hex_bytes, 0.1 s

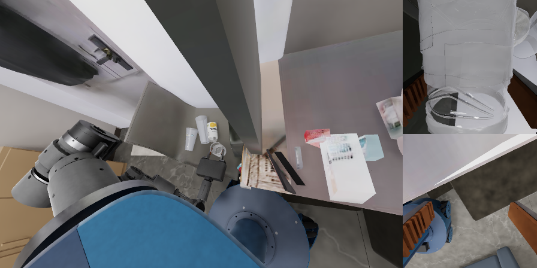R 527 337 -163, 7 99 10, 82 0 -57, 68. L -237 692 162, 22 31 93, -97 0 23, 62. Base. Head 42 79. Camera 790, -41 85 34, 90 43 0

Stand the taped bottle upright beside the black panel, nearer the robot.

8008008008008008000008177FD7EB8257FA81525A800800800800800
